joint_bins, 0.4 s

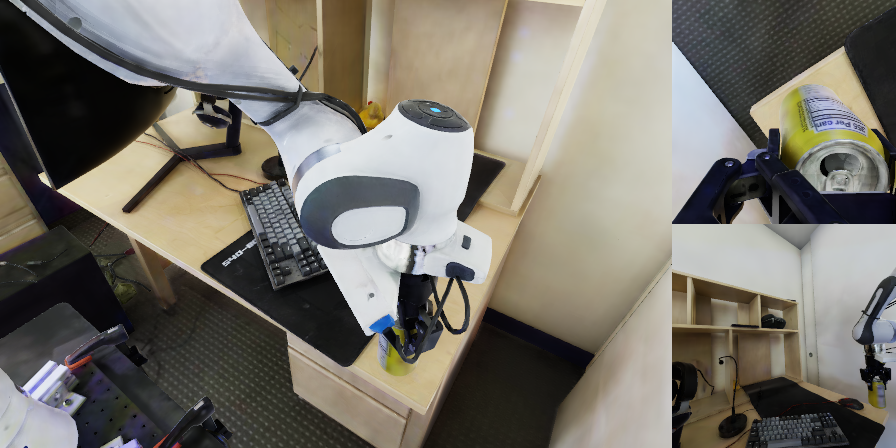R joints -36 14 -3 -129 2 144 -10, 420 -343 129, 0 0 -100, 54 84 0, 65. Camera 88 -469 629, 62 45 -64, 58 -81 0

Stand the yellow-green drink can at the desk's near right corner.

128 138 128 128 129 138 127 186
